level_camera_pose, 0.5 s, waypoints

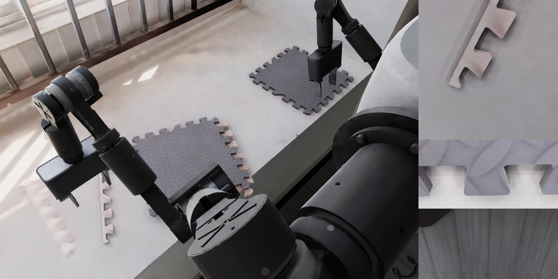R 405 767 874, 22 95 -22, 72 0 70, 80. L -280 683 411, -1 100 2, 73 0 69, 80. Camera 832, 0 77 64, 100 0 0
R601692468522595478572500570080 L430671353499600502573500569080

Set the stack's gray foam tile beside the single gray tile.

L431677362508599510597490521080
